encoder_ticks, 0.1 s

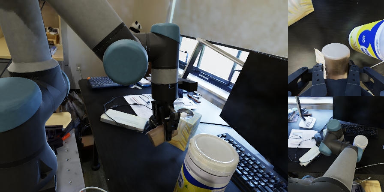R joints -203 -98 141 -142 -100 -17, 366 -59 154, 6 -22 -97, -13 -97 21, 40. Camera 85 -367 448, 48 77 -41, 87 -46 14
-264,931,3657,434,907,1857,40

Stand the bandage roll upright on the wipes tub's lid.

-279,823,3685,366,880,1936,0
